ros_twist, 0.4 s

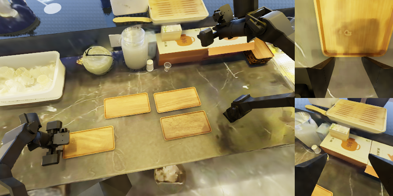R 349 -395 283, 75 -1 -66, 1 -100 3, 86. L 310 421 14, 0 0 -100, -94 35 0, 56. Camera 23 105 732, 37 -21 -91, -51 -86 0

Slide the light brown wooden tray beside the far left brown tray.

right_twist: {linear: {x: 0.000, y: 0.000, z: 0.000}, angular: {x: 0.00, y: 0.00, z: 0.00}}
right_gripper: {position: 0.086}
left_twist: {linear: {x: -0.021, y: -0.050, z: 0.000}, angular: {x: -0.01, y: 0.00, z: -0.01}}
left_gripper: {position: 0.056}
